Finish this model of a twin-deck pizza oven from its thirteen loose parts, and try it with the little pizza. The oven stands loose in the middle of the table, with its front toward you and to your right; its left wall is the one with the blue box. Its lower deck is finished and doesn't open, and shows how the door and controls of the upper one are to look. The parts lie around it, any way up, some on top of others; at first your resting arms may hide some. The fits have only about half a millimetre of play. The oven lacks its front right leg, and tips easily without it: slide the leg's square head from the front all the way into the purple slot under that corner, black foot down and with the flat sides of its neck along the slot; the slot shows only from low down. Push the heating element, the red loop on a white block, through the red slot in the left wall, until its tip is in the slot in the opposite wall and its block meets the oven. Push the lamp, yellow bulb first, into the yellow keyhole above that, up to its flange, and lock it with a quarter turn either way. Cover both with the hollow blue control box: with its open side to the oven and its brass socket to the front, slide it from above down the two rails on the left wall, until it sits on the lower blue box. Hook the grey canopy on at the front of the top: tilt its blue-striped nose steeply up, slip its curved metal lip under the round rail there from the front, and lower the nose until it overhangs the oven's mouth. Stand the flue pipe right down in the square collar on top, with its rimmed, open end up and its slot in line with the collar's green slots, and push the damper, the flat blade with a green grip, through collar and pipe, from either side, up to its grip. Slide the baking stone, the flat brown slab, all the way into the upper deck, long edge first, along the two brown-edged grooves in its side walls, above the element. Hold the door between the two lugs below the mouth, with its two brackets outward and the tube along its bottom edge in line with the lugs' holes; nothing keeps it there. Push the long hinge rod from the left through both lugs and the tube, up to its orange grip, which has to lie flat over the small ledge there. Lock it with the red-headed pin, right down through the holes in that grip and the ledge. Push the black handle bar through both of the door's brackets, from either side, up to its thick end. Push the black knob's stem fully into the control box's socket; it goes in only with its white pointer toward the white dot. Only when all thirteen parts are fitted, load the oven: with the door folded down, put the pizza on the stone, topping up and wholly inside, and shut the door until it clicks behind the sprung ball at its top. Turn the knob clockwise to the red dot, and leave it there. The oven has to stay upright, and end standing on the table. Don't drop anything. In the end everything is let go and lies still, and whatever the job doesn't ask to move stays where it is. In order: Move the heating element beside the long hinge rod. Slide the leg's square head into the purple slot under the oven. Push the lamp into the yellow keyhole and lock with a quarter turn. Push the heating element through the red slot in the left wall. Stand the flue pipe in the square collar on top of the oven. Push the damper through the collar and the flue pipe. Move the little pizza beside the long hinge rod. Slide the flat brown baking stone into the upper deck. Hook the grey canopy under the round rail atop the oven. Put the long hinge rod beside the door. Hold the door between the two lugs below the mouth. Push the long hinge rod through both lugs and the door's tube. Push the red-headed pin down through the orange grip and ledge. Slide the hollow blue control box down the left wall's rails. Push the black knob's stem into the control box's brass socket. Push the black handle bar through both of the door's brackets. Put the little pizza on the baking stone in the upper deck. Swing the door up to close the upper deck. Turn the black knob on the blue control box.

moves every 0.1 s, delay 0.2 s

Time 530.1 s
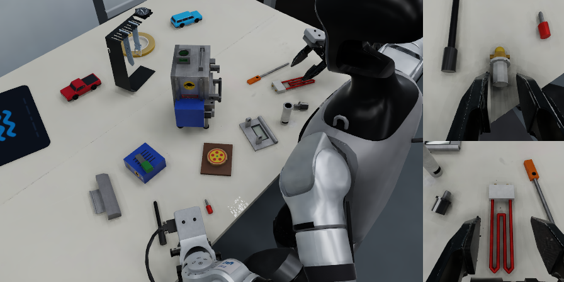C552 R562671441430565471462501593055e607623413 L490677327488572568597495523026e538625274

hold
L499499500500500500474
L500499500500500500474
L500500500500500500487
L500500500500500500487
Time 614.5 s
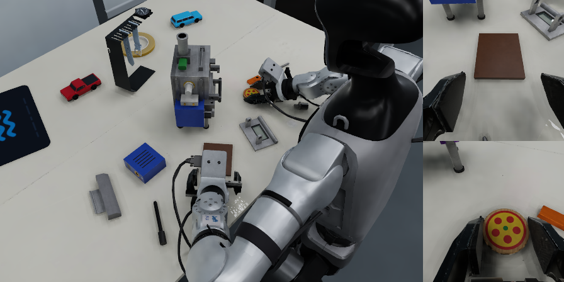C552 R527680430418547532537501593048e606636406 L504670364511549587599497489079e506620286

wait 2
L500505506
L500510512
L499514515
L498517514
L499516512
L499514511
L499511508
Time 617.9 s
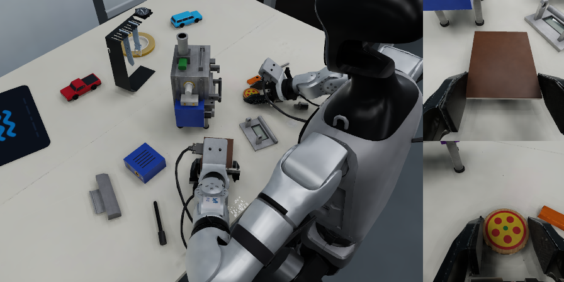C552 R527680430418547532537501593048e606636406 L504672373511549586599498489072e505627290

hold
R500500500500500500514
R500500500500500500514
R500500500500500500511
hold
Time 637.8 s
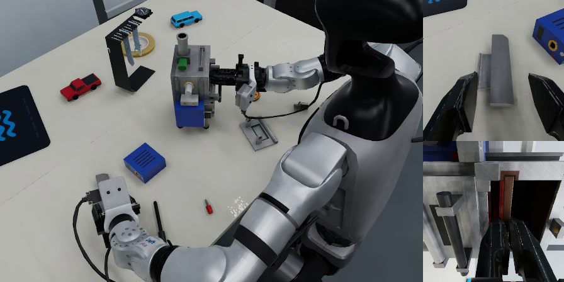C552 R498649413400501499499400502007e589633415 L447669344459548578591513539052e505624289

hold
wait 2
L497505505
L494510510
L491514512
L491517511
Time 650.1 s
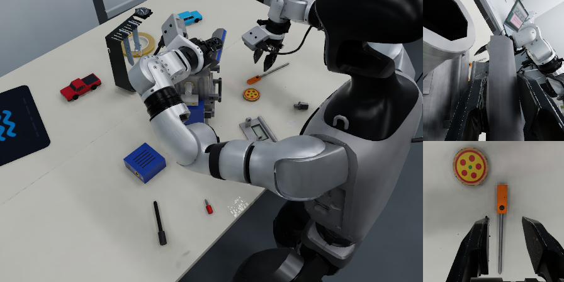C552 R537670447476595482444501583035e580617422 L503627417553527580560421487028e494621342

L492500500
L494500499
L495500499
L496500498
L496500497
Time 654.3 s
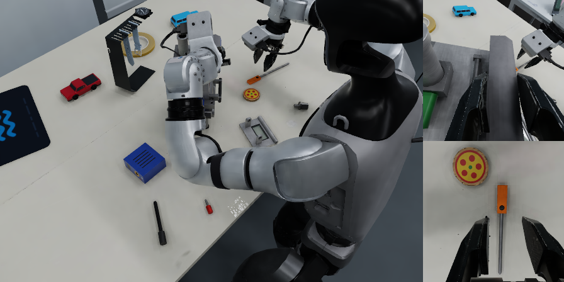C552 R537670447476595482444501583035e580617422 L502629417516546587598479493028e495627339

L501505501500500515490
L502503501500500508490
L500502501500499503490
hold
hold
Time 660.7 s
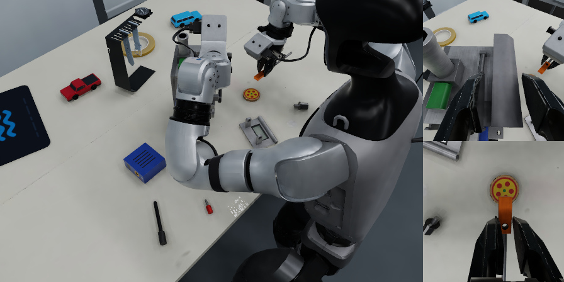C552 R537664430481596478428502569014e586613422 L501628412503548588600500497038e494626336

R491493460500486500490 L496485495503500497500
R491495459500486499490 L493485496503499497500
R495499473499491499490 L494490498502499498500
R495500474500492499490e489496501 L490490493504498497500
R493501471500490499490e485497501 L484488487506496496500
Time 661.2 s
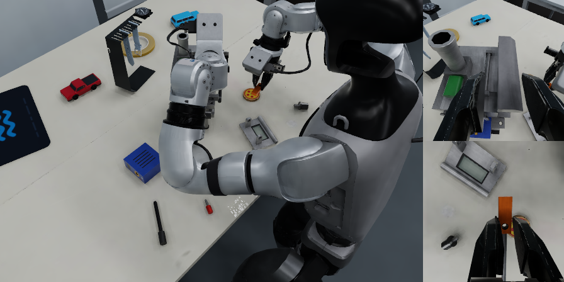C552 R532660413485595474415501552014e583612422 L500623409504545589600498497038e492624331

R491502461500486499490 L478486483509495495500
R496504474499492498490 L488489490507497496500
R494504475500492499490 L485492486507496497500
R491504471500490499490 L478494479507493498500
R488505462500486500490 L472495472508492498500
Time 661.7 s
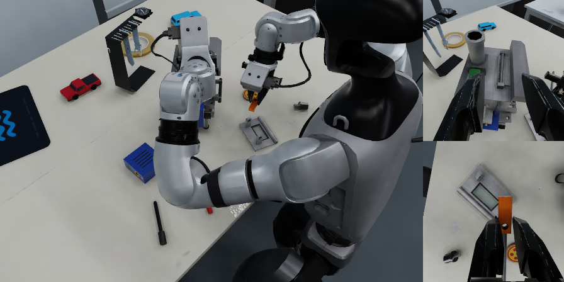C552 R529660401490596472408502540014e576612422 L493620403502537593600491502038e492626324

R493504479501492500490 L482492483507495500500
R492506479501492500490 L482494482506494501500
R489508474501490500490 L480498477505493502500
R485510465501487501490 L474501469505491502500
R490508481502493500490 L482496480504494502500
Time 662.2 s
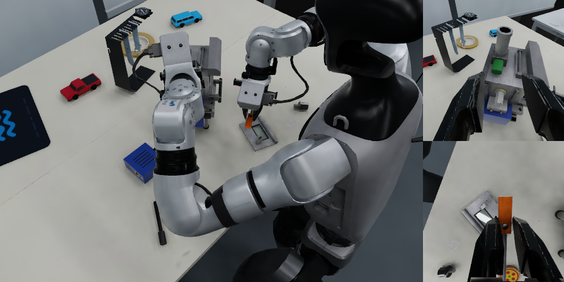C552 R525662386496595470402503521014e566614419 L483620392493531595599488512038e494629313

R490512483502493500490 L482496479503495503506
R488517480501491500490 L479500475502494503506
R485521473500488501490 L474504468501491504500
R486525482501490501490 L474502468501492505500
R488528490501492501490 L474501468500492506500
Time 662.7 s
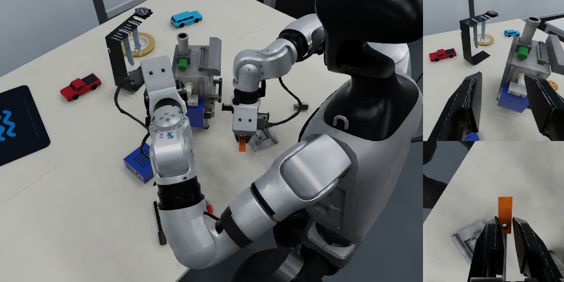C552 R520667374501595470400503506014e556618414 L475622380483528595597489521044e499631302

R491529495501493501490 L475502470499493505500
R494521497501495501490 L481500479499495504500
R497511498501497501490 L482501483499496503500
R499504499 L482502485498496503500
R500502498 L482504486498496502500
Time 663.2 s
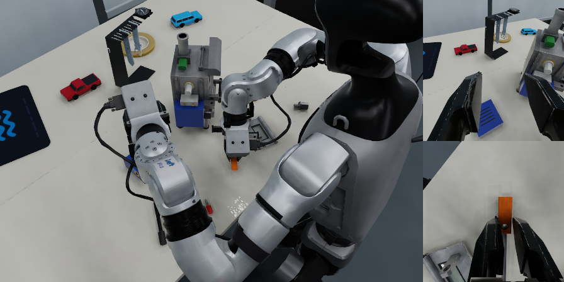C552 R517676371503596471400502497014e552622409 L467623369474527593596494529044e504631294

R500502498 L484503488498497502500
R500502498 L487503490498497501500
R500502498 L489503491498497501500
L490503492
L490503492
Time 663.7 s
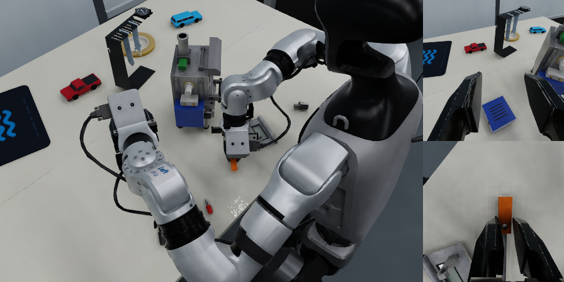C552 R517677371503596471400502496014e551623409 L461624365470528591595496532044e505630292

L490503492498498501500
L491503492498498501500
L494503494
L496502496
L497501497
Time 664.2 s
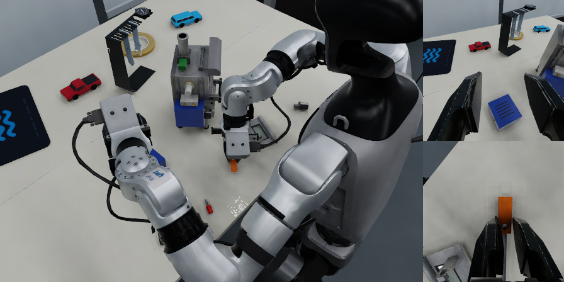C552 R517677371503596471400502496014e551623409 L459625363469528591594497533044e505630291

L497501497
L497501497
L498501497
L498501498
hold
hold
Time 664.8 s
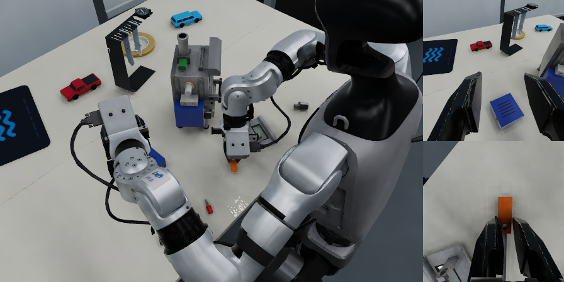C552 R517677371503596471400502496014e551623409 L458625362468529590594497534044e505629291

hold
hold
R500503500496499500490
R500506500493499500490
R499504500494499500490
R498501500497500500490
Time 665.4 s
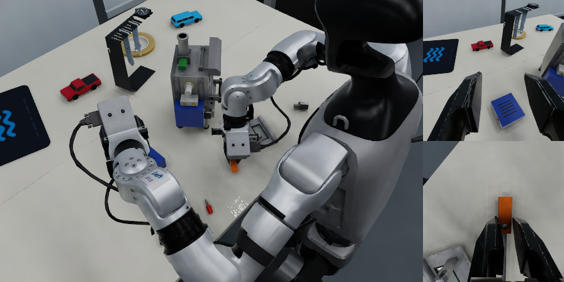C552 R517679371504595468400502495014e552624409 L458625362468529590594498534044e505629291

R499501499
R500503499
R501504499
R501504499
R502505499
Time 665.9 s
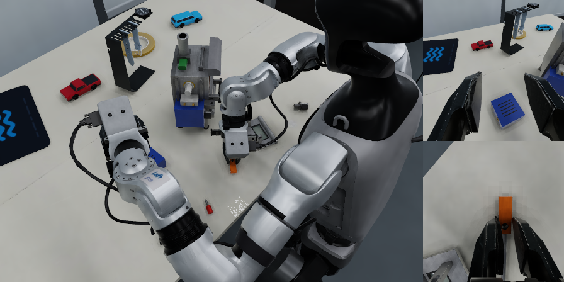C552 R516680371503594466400502495014e553625409 L458625362468529590594498534044e505629291

R500500500500500500490
R500500500
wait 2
R500500500500500500524
R500500500500500500524
R500500500500500500519
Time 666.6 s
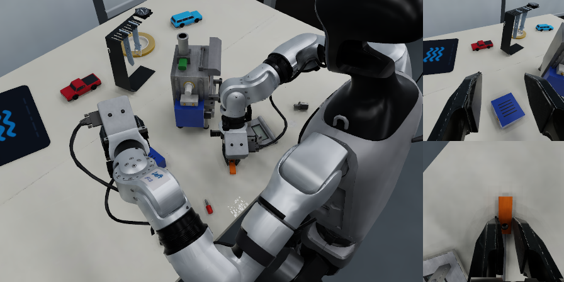C552 R516680371503594466400501495019e553625409 L458625362468529590594498534044e505629291

hold
hold
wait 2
R500497501 L508504503497504501500
R500493502 L515508506494508503500
R500487504 L522511508492512504500
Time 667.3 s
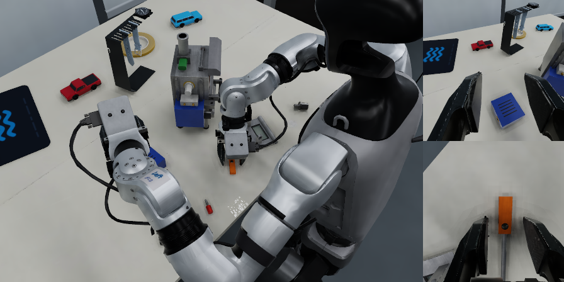C552 R516680371503594466400501495037e553625409 L458626362469530590594498533044e505629291

R500481505 L525512510491513505500
R500475506 L528514511490515505500
R500472507 L530516512489517505500
R501471494498503501500 L531517511488517505500
R501471481497506503500 L531517511488517505500
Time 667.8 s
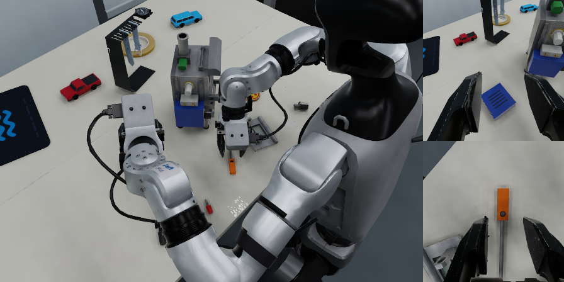C552 R516672374502594467400501495037e554621411 L469631367485541590599508513044e505626290

R505471485495510505500 L531515512488517506500
R507471497494514506500 L531516512488517506500
R511472513493517507500 L531517512488517505495
R514473521492517508500 L531519511488517504495
R514475528493517509500 L530519509488516504495
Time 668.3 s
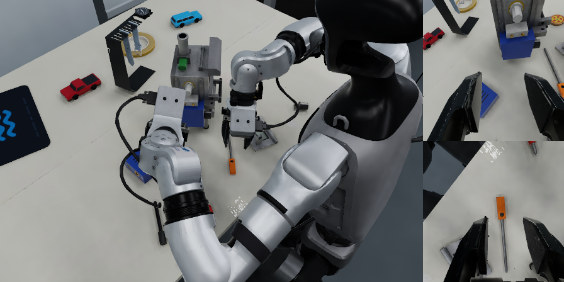C552 R519661372491592461401495511037e559618415 L484638373504557582597516485042e501621292

R513477529493515510500 L528520507488515504500
R509483521495510508500 L520516504490510503500
R508484522495509508500 L519516504491510502500
R509483526495510508500 L521515506490511502500
R509485527495511507500 L519513506492510503500
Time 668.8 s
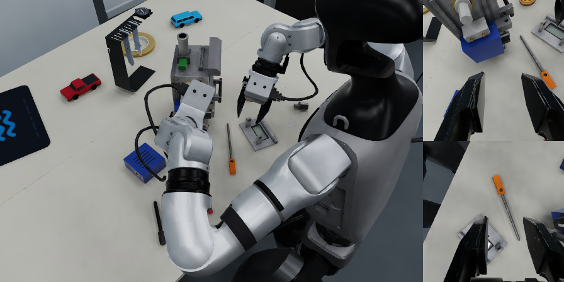C552 R524653384472586457407486534037e577618421 L495645377516569570591518462038e496619299

R508484527495510508500 L519514505491510503500
R509485531495510508500 L521515505490511503500
R509486532496511507500 L519512507492511504500
R507484532496510508506 L519515505491510504494
R508485534495511509506 L519514505491511504494
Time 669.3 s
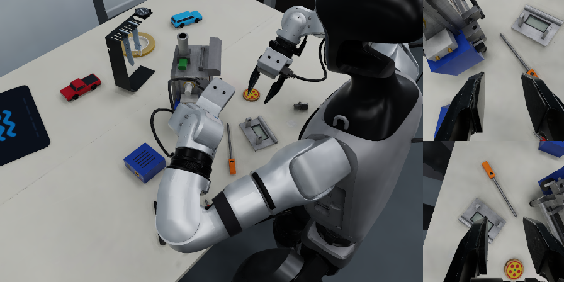C552 R530649398457580458416483552037e594616420 L505650381524578558581516444038e492619308

R508486535495512508500 L519512506491511504500
R507484536496512509500 L518513505491510504500
R508484538496512509500 L518513506491510504500
R509486539496512508500 L516512506491510504500
R509486539496511508500e508504495 L516512507491510505500
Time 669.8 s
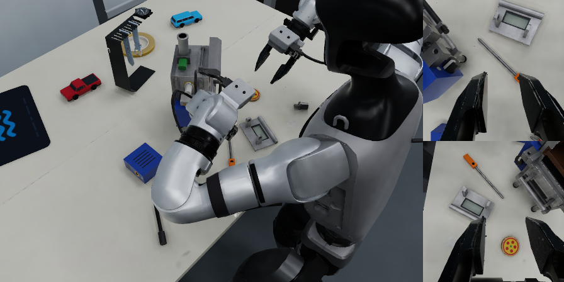C552 R535646413443572461429480567043e604613416 L515656383529586543570511429032e490619320

R510487541496512508500e506507496 L517512507491510505500
R511489540496512507500 L517511507492510505500
R511492540497512506500 L515511507492510505500
R510495536497511505500 L514509507493509504500
R509497532497510504500 L512508506494508504500
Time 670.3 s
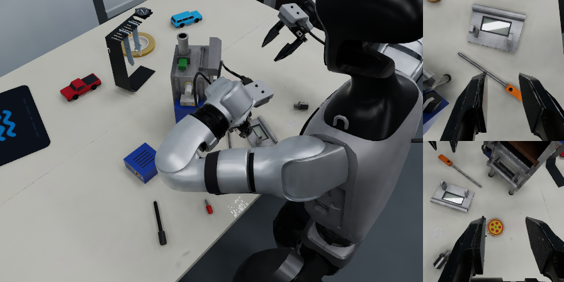C552 R538642429430563467444479580043e607615415 L524661386531592526556504417032e491618333

R508498526498508504500 L509506506496507503500
R507499518499506502500 L506503505498505503500
R505499510500503501500 L507502506498505503500
R503497504 L508502507498505503500
R502497502 L508502507498505503500
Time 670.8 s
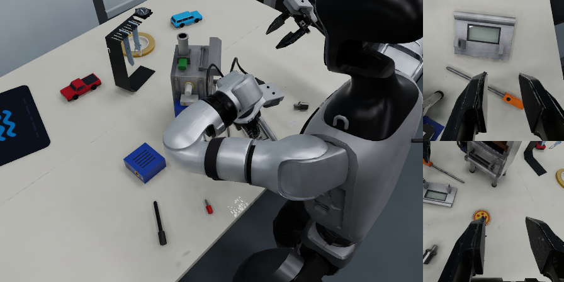C552 R541642438424558473454480586043e606617415 L529665387530594515548499412032e493617341

R501498502 L506502506498505503500
R502498501 L507501506498505503500
R502498502 L506502506498505503500
R502498501 L506502506499505502500
R501498501 L504500506500503502500
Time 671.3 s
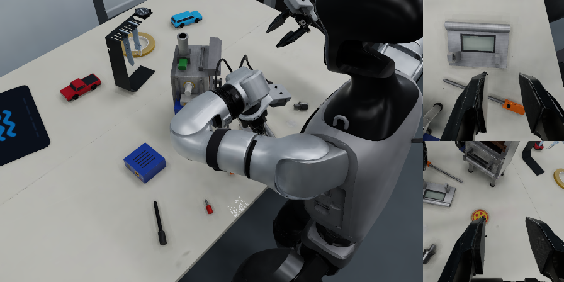C552 R541642439423558473454479586043e606617415 L533667388529595508541495409032e495617345

L503498505
L501497504
L500497504
L500497504
L500497504
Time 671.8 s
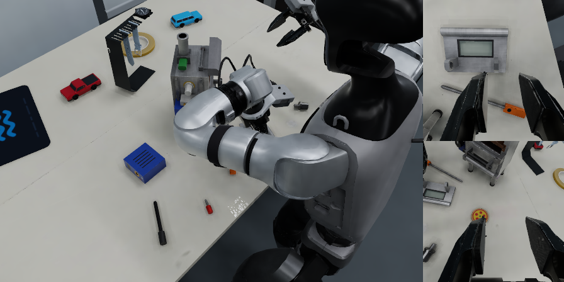C552 R541641439423558473454479586043e606617415 L534668388529596506540494408032e496617347

L501498503
L500499502
hold
hold
hold
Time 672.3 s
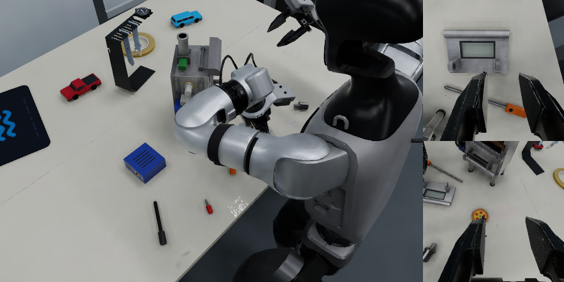C552 R541641439423558473454479586043e606617415 L534667389527596507539496408032e497617348

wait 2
L501506501
L502513502
L503519503
L503521503
L503519502
L503517501
L503513500
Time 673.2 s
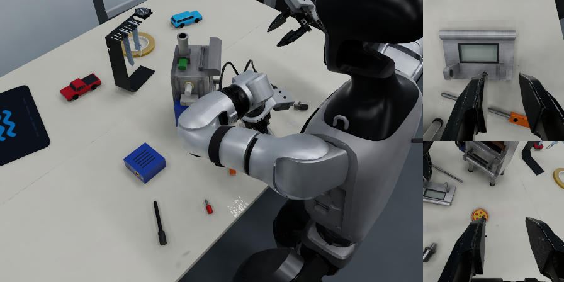C552 R541641439423558473454479586043e606617415 L534674390527596507539496408032e498619349

L503510500
L503506499499500500491
L503504499499500500491
L502503498499500500489
L501502498500500499493
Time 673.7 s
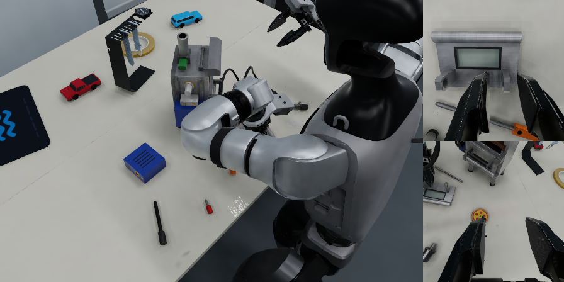C552 R541641439423558473454479586043e606617415 L535677391527596507539496408024e499622349

L501502498
L502502498
L502501499
hold
L501500499499500500482
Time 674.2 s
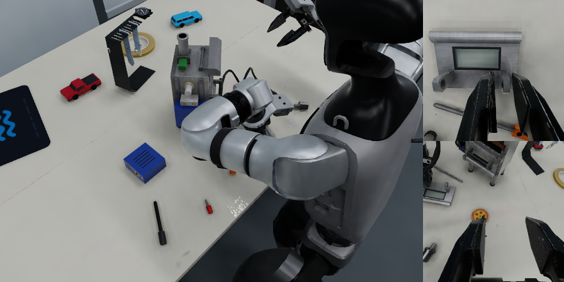C552 R541641439423558473454479586043e606617415 L535678391527596507540496408018e499622349

L501500499499500500482
L500500499500500500495
L500500499500500500495
L500500500500500500495
L500497500
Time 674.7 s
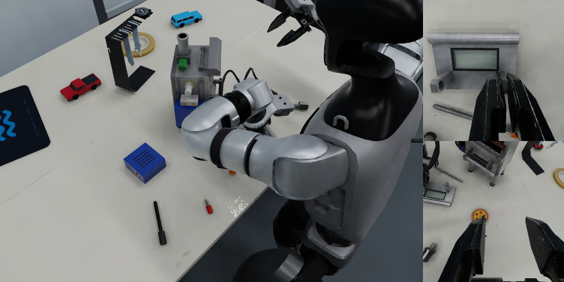C552 R541641439423558473454479586043e606617415 L536678391527596507539496408006e499622349

L500494500
L500485500
L500477501
L501482501
L501491501
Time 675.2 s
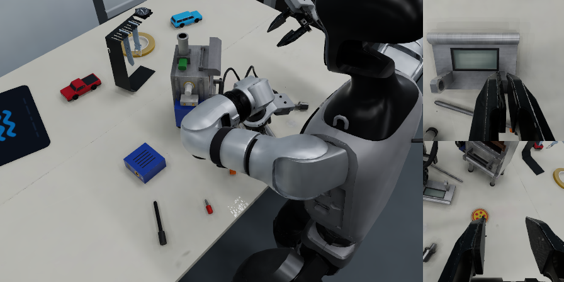C552 R541641439423558473454479586043e606617415 L535674390526596507539496408006e499621349

L501496501
L501496502
L501496502
L500497502
L501498501
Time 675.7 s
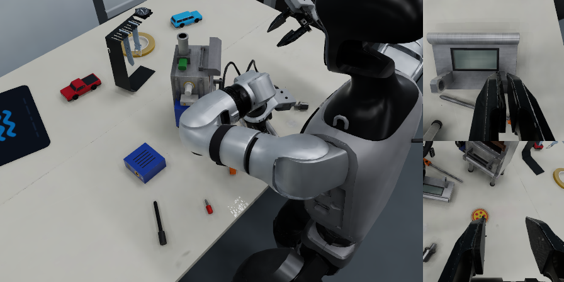C552 R541641439423558473454479586043e606617415 L535672390527596507539496408006e498619350

hold
hold
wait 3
L499495500501498495495
L498489499503497490495
L500486499504496485495
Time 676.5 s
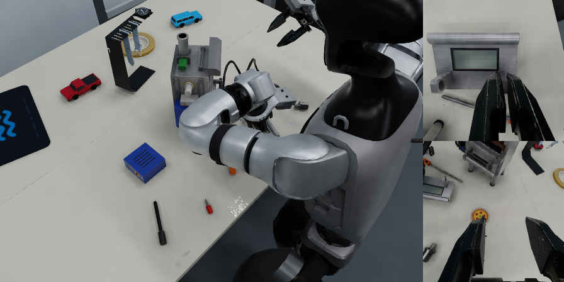C552 R541641439423558473454479586043e606617415 L535671391528596508540496408006e497619348

L504486498505496482495
L505485498505496480495
L505484498506496479495
L506483499507496478495
L506483499507495478495
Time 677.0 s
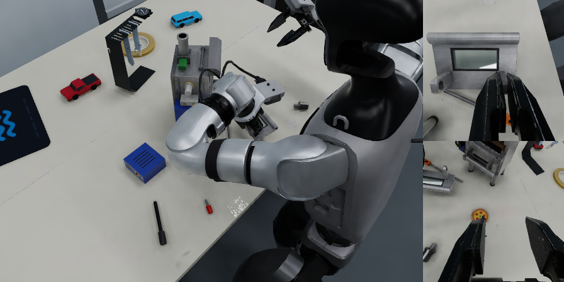C552 R541641439423558473454479586043e606617415 L533665390549585518547492412006e493621338

L506482499507495478495
L506481499507495478495
L505482499507495478495
L504482499507494478495
Re501494500 L504482500507494478495
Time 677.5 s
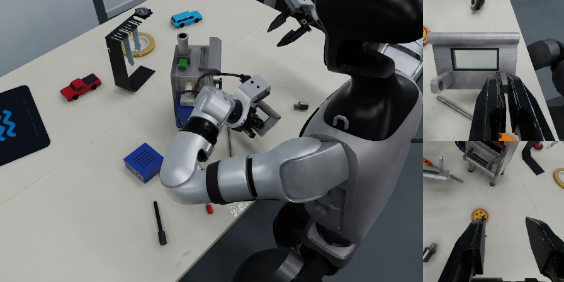C552 R541641439423558473454479586043e606617415 L534658389570564532552485416006e492626327

Re501494500 L504481500507494478495
L503481500508494478495
R499502499 L503481499507494477495e510518483
L503481499507494477495e511518485
L502480499508494478495
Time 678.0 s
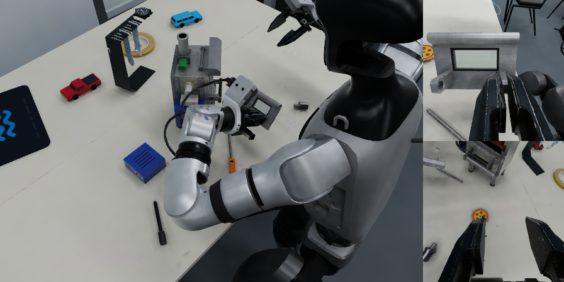C552 R541641439423558473454479586043e607616415 L534651389582536545555476420006e495632318

R496504492495501503500 L502480499508494478495
R493508485491502506500 L503480499508495478495
R492507480488502509500 L503480499507495477495
R492502480488502510500 L503481498507494477495
R492499479486503512500 L503481498507494477495
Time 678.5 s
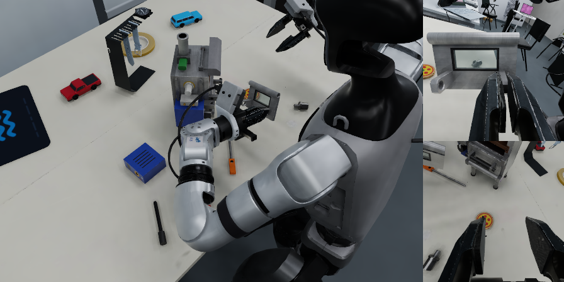C552 R540644435420552470457485589043e608618413 L533643389583505556554467422006e500639312

R492498478485503513500 L502480498507494477495
R493496477484503514496 L502479499508494477495
R494495478484503513500 L502480499507494477495
R495494478484503513494 L502480499507494478495
R495494478484503514500 L502481499507494478495
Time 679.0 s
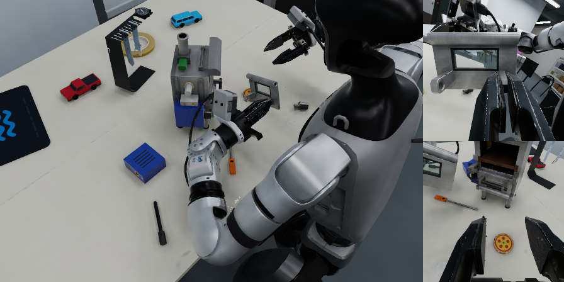C552 R538646425411529465464501593040e612625408 L532636389573473563550458424006e507645309

R495493478484503514495 L504479499507495477495
R496493478484502514500 L505478499508495477495
R496493478484502513495 L505477499507495477495
R497494477484502513500 L505476500507495477495
R497495476483502513495 L506472503507495477495
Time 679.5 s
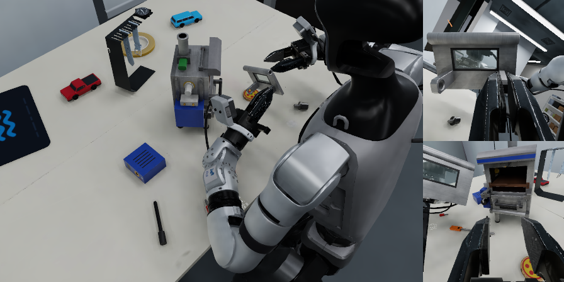C552 R536644417406502467468518593032e614633401 L531629389553447566545451425006e515651309

R497494476483502513500 L507469506508496477495
R498493477483502513495 L507478503505498484495
R498493476483502513500 L507490499502501492495
R498493477483502513495 L507498497500502496495
R498492476483502513500 L507498496501503497495
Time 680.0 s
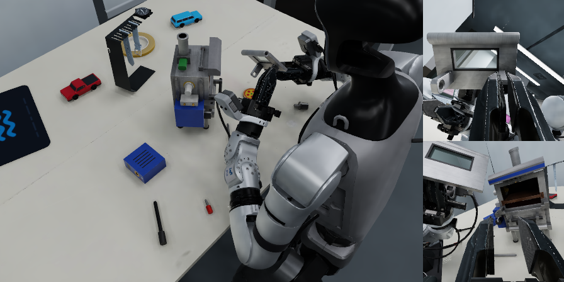C552 R535642409406477476469536588025e615640392 L530620392533432565539447425006e523655312

R498492477484502512500 L507498496501503497495
R499492479486501511500 L508498496501503497495
R499493482489500509500 L506498497501502498495
R499495486493499506500 L504498498
R499494487494499505500 L502499499
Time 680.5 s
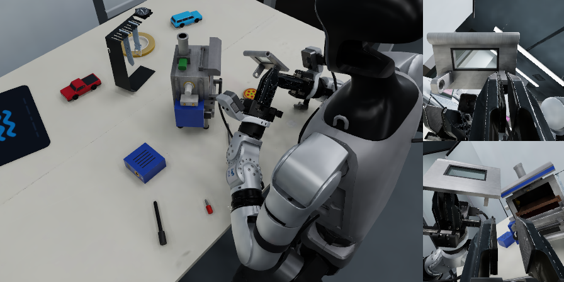C552 R535640402410458488467549580022e614645383 L531620391533431564537447424006e523655311

R499493487493499506500
R499492487492499507500
R499491487492499507500
R499492487492499506500
R499493488494499504500
